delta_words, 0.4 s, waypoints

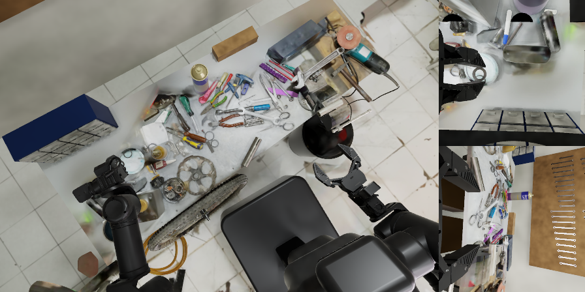R 391 955 71, -58 28 76, 79 -3 61, 108. L -386 1002 19, -14 97 21, -47 -25 85, 33. Camera 1110, 0 100 9, 100 0 0

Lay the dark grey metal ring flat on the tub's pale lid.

L left 9 down 28 away 3 tipnear 1 close 5
